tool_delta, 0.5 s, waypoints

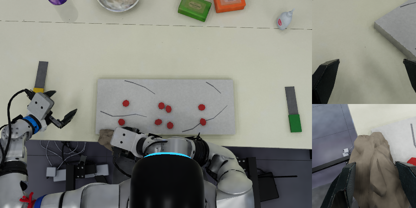R -112 882 74, -74 63 23, 30 0 95, 50. L -268 853 178, 52 56 64, 77 0 -64, 80. Camera 921, 0 98 20, 100 0 0

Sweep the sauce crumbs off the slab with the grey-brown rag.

R500497502501501500460 L500500500500500500501
